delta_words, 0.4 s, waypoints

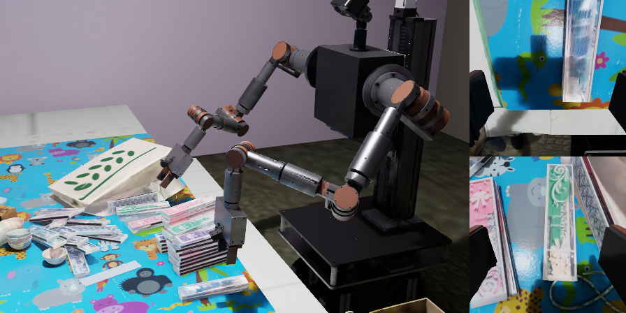R -278 811 1950, -61 77 -19, -30 0 95, 67. L -23 790 1364, -9 100 -4, -32 0 95, 72. Camera 946, 0 34 94, 100 0 0

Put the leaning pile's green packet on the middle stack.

R left 14 down 7 away 14 cw 1 open 1 L right 0 close 1
